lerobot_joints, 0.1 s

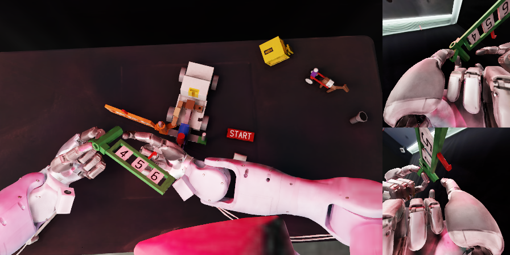R joints 50 -24 2 89 25 8 17, 383 137 221, 25 63 73, -18 -71 68, 33, tips -53 -68 200, -49 -109 200, -28 -75 101, -8 -76 93, 11 -84 84. L joints 75 -66 -29 91 9 48 37, 376 211 259, 1 -66 75, 53 -63 -56, 9, tips -43 87 191, -43 103 190, -28 79 97, -7 80 91, 12 87 82. Camera 240 24 946, 20 -2 -98, -11 -99 0
{"right_j1.pos": 49.7, "right_j2.pos": -23.9, "right_j3.pos": 2.3, "right_j4.pos": 89.4, "right_j5.pos": 24.7, "right_j6.pos": 8.0, "right_j7.pos": 16.8, "right_grip.pos": 35, "right_thumb_x.pos": -52.8, "right_thumb_y.pos": -67.6, "right_thumb_z.pos": 199.6, "right_index_x.pos": -48.7, "right_index_y.pos": -108.9, "right_index_z.pos": 199.9, "right_middle_x.pos": -28.2, "right_middle_y.pos": -74.6, "right_middle_z.pos": 100.9, "right_ring_x.pos": -8.3, "right_ring_y.pos": -75.7, "right_ring_z.pos": 92.6, "right_little_x.pos": 11.3, "right_little_y.pos": -83.9, "right_little_z.pos": 83.7, "left_j1.pos": 75.4, "left_j2.pos": -66.1, "left_j3.pos": -28.7, "left_j4.pos": 90.5, "left_j5.pos": 8.5, "left_j6.pos": 48.4, "left_j7.pos": 37.5, "left_grip.pos": 9, "left_thumb_x.pos": -43.2, "left_thumb_y.pos": 86.5, "left_thumb_z.pos": 190.8, "left_index_x.pos": -42.7, "left_index_y.pos": 102.5, "left_index_z.pos": 189.6, "left_middle_x.pos": -27.6, "left_middle_y.pos": 78.8, "left_middle_z.pos": 96.6, "left_ring_x.pos": -6.9, "left_ring_y.pos": 80.2, "left_ring_z.pos": 90.7, "left_little_x.pos": 12.4, "left_little_y.pos": 86.7, "left_little_z.pos": 82.2}

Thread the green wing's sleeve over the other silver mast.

{"right_j1.pos": 50.0, "right_j2.pos": -23.5, "right_j3.pos": 2.5, "right_j4.pos": 89.3, "right_j5.pos": 24.9, "right_j6.pos": 7.7, "right_j7.pos": 16.6, "right_grip.pos": 36, "right_thumb_x.pos": -52.4, "right_thumb_y.pos": -68.5, "right_thumb_z.pos": 199.3, "right_index_x.pos": -48.6, "right_index_y.pos": -108.8, "right_index_z.pos": 199.8, "right_middle_x.pos": -28.2, "right_middle_y.pos": -74.6, "right_middle_z.pos": 100.9, "right_ring_x.pos": -8.3, "right_ring_y.pos": -75.7, "right_ring_z.pos": 92.6, "right_little_x.pos": 11.3, "right_little_y.pos": -83.9, "right_little_z.pos": 83.7, "left_j1.pos": 71.3, "left_j2.pos": -66.3, "left_j3.pos": -23.7, "left_j4.pos": 90.5, "left_j5.pos": 8.6, "left_j6.pos": 48.2, "left_j7.pos": 36.3, "left_grip.pos": 0, "left_thumb_x.pos": -43.2, "left_thumb_y.pos": 86.4, "left_thumb_z.pos": 190.9, "left_index_x.pos": -42.7, "left_index_y.pos": 102.6, "left_index_z.pos": 189.7, "left_middle_x.pos": -27.8, "left_middle_y.pos": 78.9, "left_middle_z.pos": 96.4, "left_ring_x.pos": -6.9, "left_ring_y.pos": 80.1, "left_ring_z.pos": 90.8, "left_little_x.pos": 12.4, "left_little_y.pos": 86.7, "left_little_z.pos": 82.2}
